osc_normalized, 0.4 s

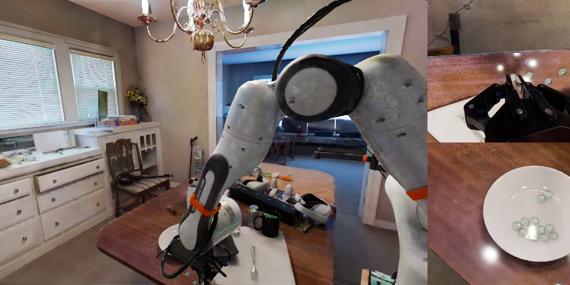R 507 81 33, -2 -1 -100, 100 8 -2, 18. Camera 123 515 621, 61 -77 -20, -78 -62 0

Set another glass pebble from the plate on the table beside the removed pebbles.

[0.007, -0.006, -0.079, -0.002, 0.007, -0.009, 1.00]
